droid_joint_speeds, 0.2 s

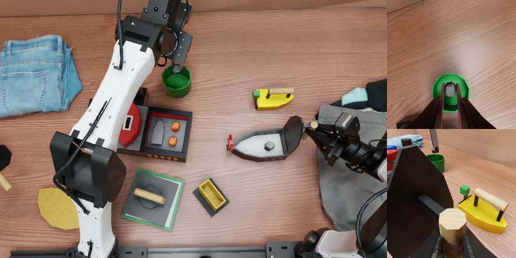R joints -37 91 38 -23 -77 -74, 295 -269 134, 64 73 -23, 75 -66 1, 17. L joints -20 121 119 -57 -1 2, 496 63 211, 50 -18 -85, -37 -93 -3, 20. Camera 25 31 893, 34 -1 -94, -3 -100 0

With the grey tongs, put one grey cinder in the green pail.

[0.00, 0.00, 0.00, 0.00, 0.00, 0.00, 1.00, 0.00, -0.01, -0.12, 0.10, 0.00, 0.00, 0.86]
